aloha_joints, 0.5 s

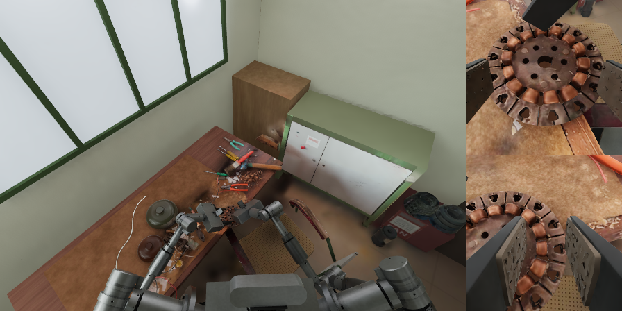R joints 126 -122 -94 -82 -1 70 -3, 497 37 59, 53 36 -77, 57 -82 1, 27. L joints 74 109 -75 -101 -31 67 30, 455 109 58, 33 -66 -67, -89 -45 0, 78. Camera -97 64 1222, 65 -1 -76, -3 -100 -2
[1.291, 1.896, -1.308, -1.763, -0.538, 1.161, 0.519, 1.00, 2.194, -2.130, -1.644, -1.425, -0.021, 1.215, -0.048, 0.35]

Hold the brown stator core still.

[1.293, 1.899, -1.307, -1.747, -0.540, 1.148, 0.527, 1.00, 2.212, -2.079, -1.696, -1.414, 0.025, 1.212, 0.002, 0.36]
